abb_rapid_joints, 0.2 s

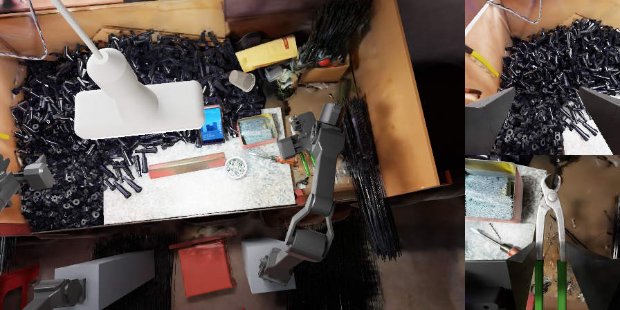R joints -25 107 82 -49 -12 -36, 386 -451 88, 33 7 -94, 22 -98 1, 34. L joints -1 69 74 -44 1 -1, 353 298 287, 77 -3 -63, -2 -100 2, 86. Camera 133 -200 1006, 24 -3 -97, -11 -99 0
T_ROB_R: MoveAbsJ [-25.1,107.1,81.9,-48.6,-11.8,-35.8], vmax, fine, tool0;
T_ROB_R: g_MoveTo 33.6;
T_ROB_L: MoveAbsJ [-1.4,69.4,74.1,-43.7,0.5,-0.9], vmax, fine, tool0;
T_ROB_L: g_MoveTo 86.0;

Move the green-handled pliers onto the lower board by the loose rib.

T_ROB_R: MoveAbsJ [-26.8,120.7,99.5,-51.8,-11.4,-32.7], vmax, fine, tool0;
T_ROB_R: g_MoveTo 0.0;
